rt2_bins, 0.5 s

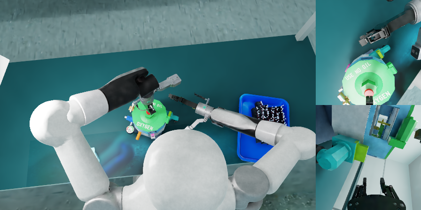R 468 -49 155, 53 84 -12, -17 24 95, 34. L 385 72 226, 0 -1 -100, -87 -49 0, 0. Camera 8 51 1260, 36 -2 -93, -9 -100 -1

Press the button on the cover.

0 128 128 128 128 128 128 127 128 128 120 128 128 128 255
